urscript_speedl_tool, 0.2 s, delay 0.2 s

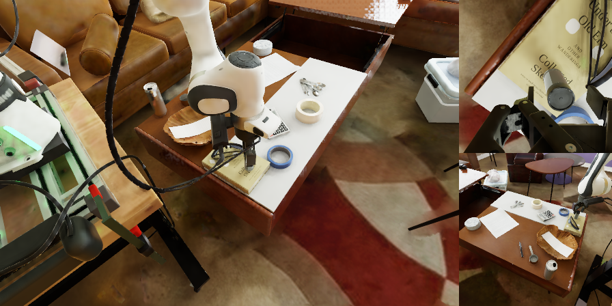R 8 602 450, -1 100 0, -8 0 100, 67. Camera 699, -7 79 61, 100 9 0

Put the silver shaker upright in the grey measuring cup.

speedl(in_tool([0.001, 0.001, 0.002, 0.00, 0.00, 0.00]), a=5)
rq_move(59)
